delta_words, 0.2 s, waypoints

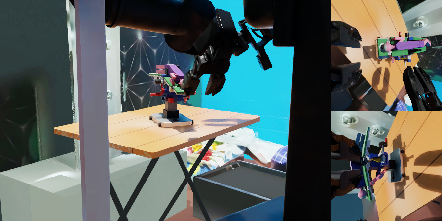R 108 129 1345, -82 57 3, 6 15 -99, 20. L 97 180 1173, -16 71 69, 98 0 22, 35. Camera 311, 0 20 98, 100 0 0

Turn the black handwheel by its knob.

R left 3 up 3 away 18 tipnear 8 cw 3 open 1 L right 0 open 1
